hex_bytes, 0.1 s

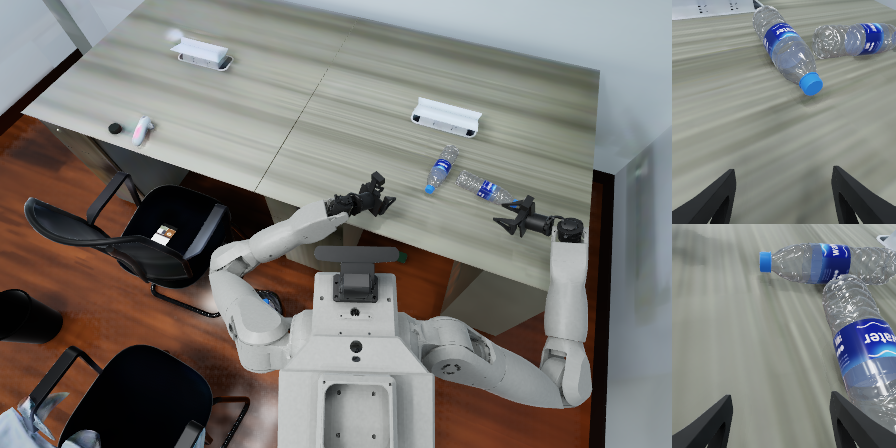R 547 1060 609, -70 42 57, 59 -10 80, 60. L 161 1045 677, 77 40 50, 59 -12 -80, 60. Camera 1142, -1 88 47, 100 2 0

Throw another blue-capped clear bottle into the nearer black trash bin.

7988A579D80E7FF82D5418098328BF8527E47D452D
